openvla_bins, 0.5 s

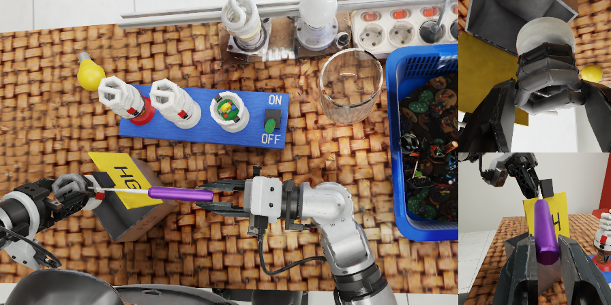R -35 62 677, -99 -6 11, 8 -99 15, 18. L -241 57 723, 39 -26 88, -90 -28 32, 52. Camera 853, -18 -15 -97

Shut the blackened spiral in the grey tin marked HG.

128 128 128 128 128 128 11 141 142 128 128 128 129 128
